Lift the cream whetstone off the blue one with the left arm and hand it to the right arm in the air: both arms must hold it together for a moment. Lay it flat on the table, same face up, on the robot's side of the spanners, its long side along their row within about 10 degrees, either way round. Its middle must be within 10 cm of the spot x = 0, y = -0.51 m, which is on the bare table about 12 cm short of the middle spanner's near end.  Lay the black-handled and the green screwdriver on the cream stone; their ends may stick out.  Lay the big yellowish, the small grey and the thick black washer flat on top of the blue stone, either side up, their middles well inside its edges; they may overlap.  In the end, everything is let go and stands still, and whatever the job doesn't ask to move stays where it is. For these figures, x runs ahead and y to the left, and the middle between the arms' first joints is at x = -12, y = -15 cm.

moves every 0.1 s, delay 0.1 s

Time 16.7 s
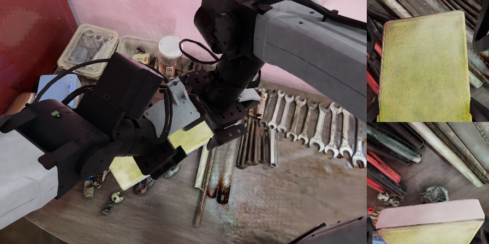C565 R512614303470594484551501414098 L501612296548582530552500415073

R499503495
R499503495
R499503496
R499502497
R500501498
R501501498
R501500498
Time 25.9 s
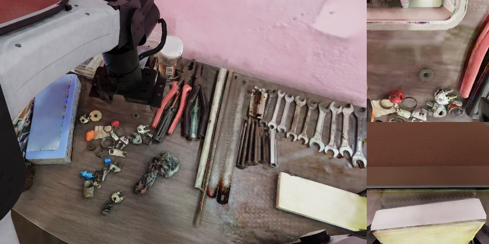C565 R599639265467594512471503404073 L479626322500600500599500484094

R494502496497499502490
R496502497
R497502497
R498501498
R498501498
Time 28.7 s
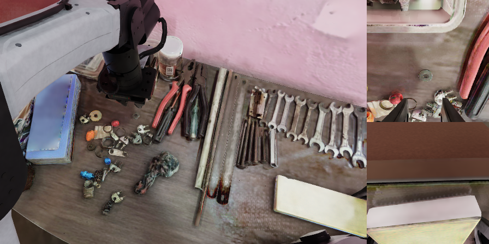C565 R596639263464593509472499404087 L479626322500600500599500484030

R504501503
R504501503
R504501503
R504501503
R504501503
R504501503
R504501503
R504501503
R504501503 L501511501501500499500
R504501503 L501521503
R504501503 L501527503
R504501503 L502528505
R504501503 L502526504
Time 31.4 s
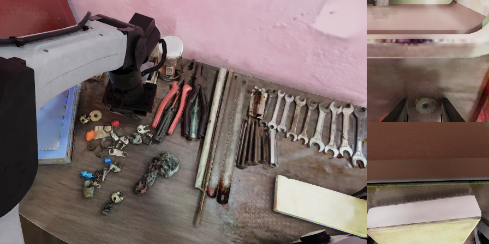C565 R596639263464593509472499404087 L479638321500600500599500484030

R504501503
R504501503
R504501503
R504501503
R504501503
R504501503
R504501503 L500501501500500500480
R504501503 L500501501500500500480
R504501503 L500501500500500500489
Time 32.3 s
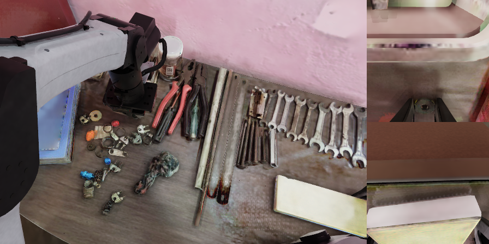C565 R596639263464593509472499404087 L479638322500600500599500484016

R504501503 L499501500500500500494
R504501503 L499501500500500500494
R504501503 L499500500500500500494
R504501503 L499500500500500500504
R504501503 L499501500500500500490
R504501503
R504501503 L499500500500500500504
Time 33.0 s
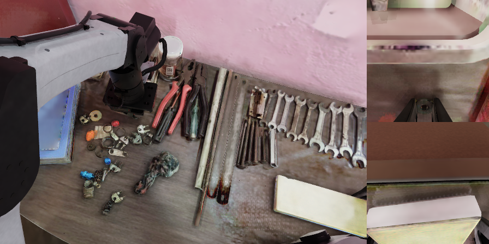C565 R596639263464593509472499404087 L479638322500600500599500484016

R504501503
R504501503
R504501503
R504501503
R504501503
R504501503
R504501503
R499481505503501501500 L500481500
R494462507504501503500 L500462500501500500490
R492441508504500503500 L499441501
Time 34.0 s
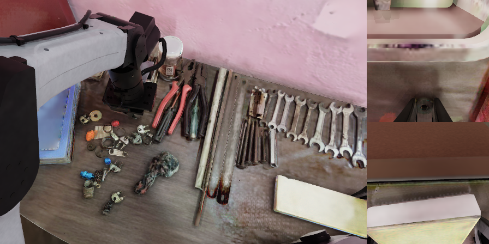C565 R595637263461592509472497404088 L479636322500600499599500485016

R494425510504499499500 L497427500503499499504
R475435521503490495500 L474431497504493499500
R452451529502482494500 L451441494505488499500
R434474535500475493500 L428466489503483500490
R431489535500475491500 L418486487502481500490
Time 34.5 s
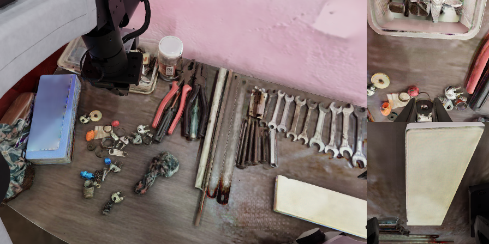C565 R584618272467595501495500400088 L467616326501600506600499497016

R434498536501476489500 L421501485500482500504
R440501539504478487500 L428504490502484500500
R443500546508480487500 L444505497506488500500
R443498550510481488500 L457507500508491500490
R440497554512481490500 L479509502507496500490
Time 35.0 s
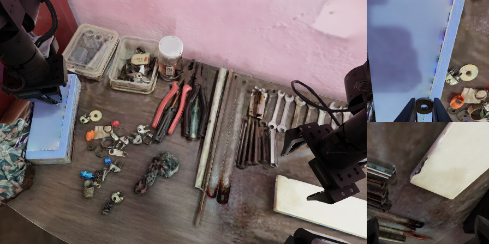C565 R555620283483597485542493409088 L435622320500600501597500524016

R438494560514480491500 L494511503506500500504
R435492563516479493500 L503508502504502500500
R433490563517478494500 L505507500502502500500
R431490561517477496500 L505504499501502500490
R430490560517475497500 L505505498
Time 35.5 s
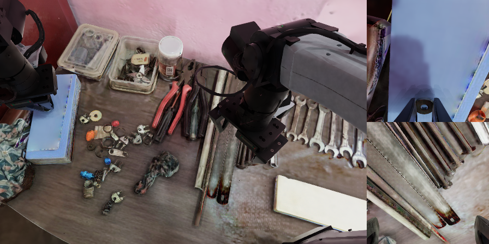C565 R529622301500599489573492432088 L433627319500600503597500526016

R431490557516475498500 L505506496499502500504
R433490555515474499500 L505505496
R443496547514476500500 L505504497
R452502540512479501500 L505504496499502500490
R472509527509486501500 L505505496
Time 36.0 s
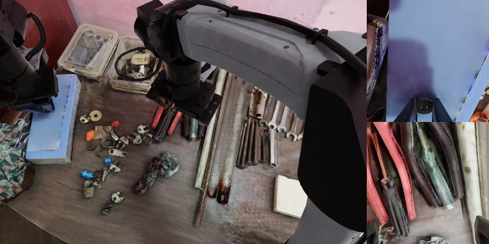C565 R505625317507600500590494458088 L433628319500600501597500526016

R483513521508492503500 L505504496499502500504
R490505517508496504500 L505504497
R491498515507498504500 L505503497
R491493514506498504500 L505502498499502500490
R491492513506499504500 L505502498
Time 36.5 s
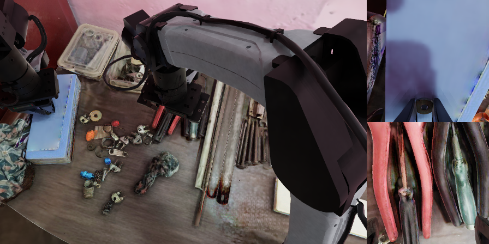C565 R503631319508600503593494463088 L433629318500600501597500526016

R491491513506499504500 L505502498500502500504
R492491513506499504500 L505502498
R492491512505499504500 L505502498
R492491511505499504500 L505502498500502500490
R492491511505499504500 L505502498
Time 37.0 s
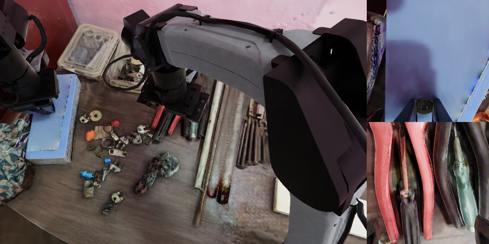C565 R503631319508600503593494463088 L433629318500600501597500526016

R492491511505499504500 L505502498500502500504
R492491511505499504500 L505502498
R492491511505499504500 L504502498
R492492510505499504500 L504502498499501498490
R494492509504499504500 L504502498
